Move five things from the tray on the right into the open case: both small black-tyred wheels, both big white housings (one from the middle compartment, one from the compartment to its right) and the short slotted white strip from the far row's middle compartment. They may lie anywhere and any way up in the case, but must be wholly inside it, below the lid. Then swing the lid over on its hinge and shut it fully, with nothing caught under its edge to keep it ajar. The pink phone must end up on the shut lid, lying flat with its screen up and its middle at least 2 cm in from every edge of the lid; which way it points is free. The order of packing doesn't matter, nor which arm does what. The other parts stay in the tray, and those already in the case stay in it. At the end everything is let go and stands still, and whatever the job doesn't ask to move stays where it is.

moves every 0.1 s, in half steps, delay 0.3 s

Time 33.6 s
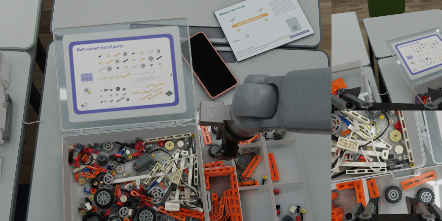C570 R529795333486599501508500600040e595652311 L409725299527557577594501466101e418688155

R498514500
R500508502500500500460e485498503
R500504500500500500460e487494501
R502500502500500500471
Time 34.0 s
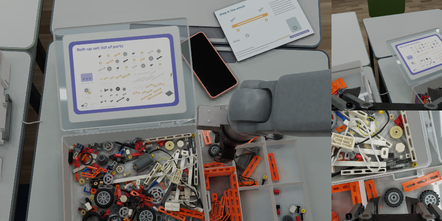C570 R529801334486599501508500600040e592655313 L409725299527557577594501466101e418688155

R502500502500500500471
R500500500500500500471
R504482501
R506464499
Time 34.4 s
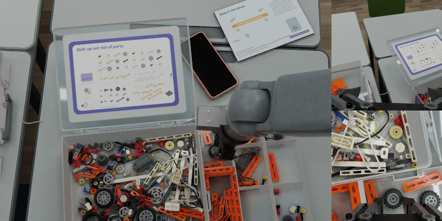C570 R529801334486599501508500600029e591654313 L409725299527557577594501466101e418688155

R508440500
R509426498
R504450501
R498482500
R499500494
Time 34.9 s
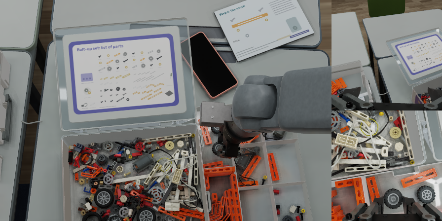C570 R530793333486599501508500600029e593649311 L409725299527557577594501466101e418688155

hold
hold
hold
hold
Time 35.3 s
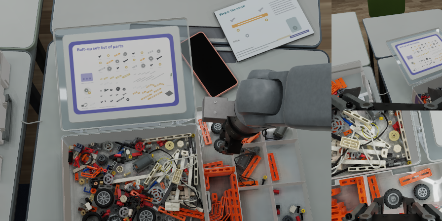C570 R531789334486599501508500600029e594645309 L409725299527557577594501466101e418688155

R488470491500496502490
R477438485499494504490
R458444479501492504490
R446470466501492504490e468472495
R442486457499492504490e459482501
R443490461502494502490
